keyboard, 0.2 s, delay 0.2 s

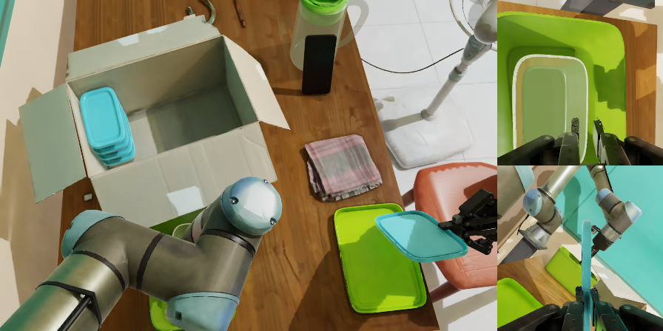R 373 755 215, -99 0 -17, -13 -67 73, 9. L -122 773 163, -42 91 -2, -91 -42 -5, 18. Camera 901, 0 91 42, 100 0 0

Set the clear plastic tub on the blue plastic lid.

R> k14 l3 x9 L> a4 f6 x1
